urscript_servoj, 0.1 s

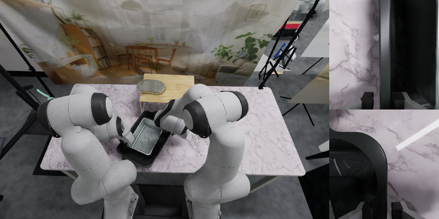R joints 6 18 19 -149 41 163 55, 380 -39 62, -9 27 -96, -43 -88 -21, 20. L joints 26 11 -16 -161 -9 159 91, 317 263 53, -19 -14 -97, -44 -87 22, 21. Camera -180 -26 1122, 57 2 -82, 4 -100 0
servoj([0.1105, 0.3108, 0.3250, -2.5927, 0.7169, 2.8500, 0.9537]) # right
rq_move(189) # right
servoj([0.4516, 0.1949, -0.2839, -2.8042, -0.1504, 2.7754, 1.5834]) # left
rq_move(185) # left

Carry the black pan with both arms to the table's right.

servoj([0.1153, 0.3434, 0.3178, -2.5712, 0.7079, 2.8526, 0.9568]) # right
rq_move(203) # right
servoj([0.4438, 0.1912, -0.2823, -2.8132, -0.1481, 2.7902, 1.5730]) # left
rq_move(202) # left
